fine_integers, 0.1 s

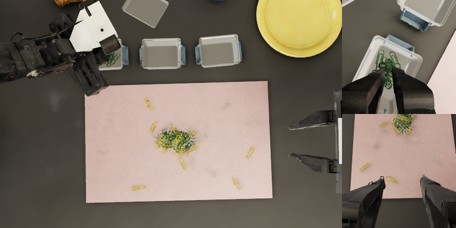R 3 -195 183, 0 72 -69, 100 -1 0, 40. L 176 140 53, 22 -41 -88, -88 -48 1, 7. Camera 3 -3 862, 7 2 -100, 0 -100 -2
280,-19506,18291,-17559,-17407,-7444,3964,17558,14002,5267,24346,-14355,6007,687

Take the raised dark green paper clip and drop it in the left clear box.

246,-19499,18284,-17605,-17356,-7384,4024,17489,14121,5137,24355,-14381,6011,603
